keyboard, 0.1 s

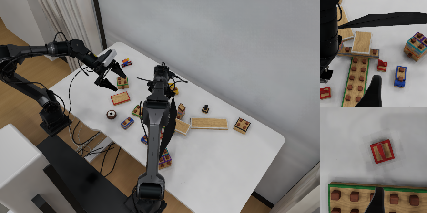R 7 1055 883, 0 98 21, 89 10 -45, 68. L -172 846 784, 75 58 -31, -38 0 -93, 73. Camera 1182, 0 79 61, 100 0 0

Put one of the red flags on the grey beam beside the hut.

R> a4 f12 w4 q3 l1 x1 L> x1
